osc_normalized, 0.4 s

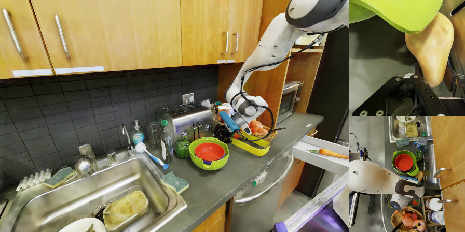R 558 66 177, 41 54 -74, 91 -16 38, 35. Camera -16 584 630, 85 -39 -35, -44 -90 -6

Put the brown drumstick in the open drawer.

[-0.105, -0.197, 0.211, -0.150, 0.045, -0.236, 1.00]
